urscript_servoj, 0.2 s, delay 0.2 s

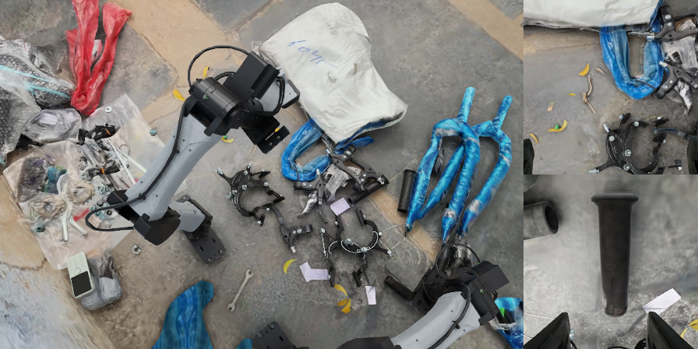R joints -8 110 91 -70 0 67, 361 -262 109, 1 0 -100, -97 -25 -1, 48. L joints 13 78 100 -86 5 12, 273 257 315, 44 1 -90, 0 -100 -1, 98. Camera 67 -7 1068, 16 22 -96, 81 -59 0
servoj([-0.1421, 1.9223, 1.5799, -1.2165, -0.0069, 1.1733]) # right
rq_move(129) # right
servoj([0.2201, 1.3656, 1.7500, -1.5038, 0.0899, 0.2033]) # left
rq_move(0) # left

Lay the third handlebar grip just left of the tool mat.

servoj([-0.1439, 1.9280, 1.5830, -1.2359, -0.0046, 1.1759]) # right
rq_move(131) # right
